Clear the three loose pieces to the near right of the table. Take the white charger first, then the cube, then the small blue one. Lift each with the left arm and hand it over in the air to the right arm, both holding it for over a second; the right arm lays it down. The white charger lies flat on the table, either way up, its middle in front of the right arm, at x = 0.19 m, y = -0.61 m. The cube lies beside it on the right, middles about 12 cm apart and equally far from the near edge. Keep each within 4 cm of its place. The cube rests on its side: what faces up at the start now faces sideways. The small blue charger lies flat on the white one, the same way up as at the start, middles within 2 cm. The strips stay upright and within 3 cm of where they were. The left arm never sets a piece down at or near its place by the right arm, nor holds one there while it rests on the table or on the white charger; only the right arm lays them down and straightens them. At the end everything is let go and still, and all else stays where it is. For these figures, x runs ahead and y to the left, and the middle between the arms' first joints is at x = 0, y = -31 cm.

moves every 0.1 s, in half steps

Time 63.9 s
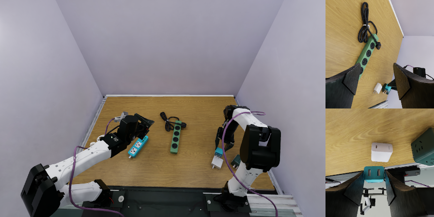C548 R582689337487597482590503456040 L483660361528547584549418529064

R499500450476498503490 L489496495
R499500450476498505490 L490496497
R499500450476498505490 L496498496
R497498454478498504490
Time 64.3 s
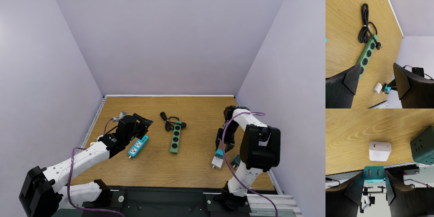C548 R582690334487597478590502456040 L482659361528546584549418528064

R498496462482498504490
R497494474488500501490
R499494486492500501490
R499496494
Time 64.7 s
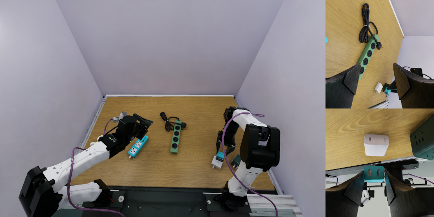C548 R582689330486595471590500457040 L482660361528546584550418529064

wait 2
R500500504
R501500506
R501500506
R501500506
R501500506
R500500504
R501500506
R501500506
R501518506
R503532506
